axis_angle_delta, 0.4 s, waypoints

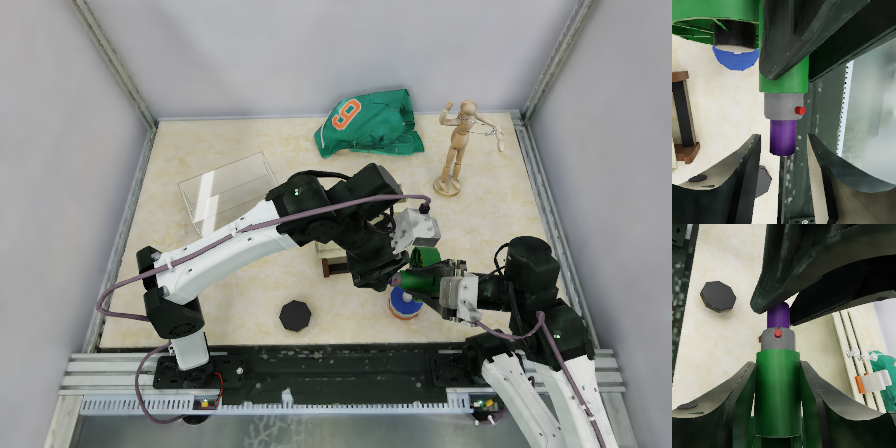R 102 -136 277, 18 97 -19, 85 -6 53, 32. L 112 -86 279, -11 -60 -79, -98 -6 18, 33. Camera -165 -23 952, 50 2 -87, 0 -100 -3

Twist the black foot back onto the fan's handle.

right position: 0.0 0.0 0.0; gripper: 0.0
left position: -0.3 4.5 0.3; rotation: 0.44 0.30 0.84 2.0; gripper: 3.4
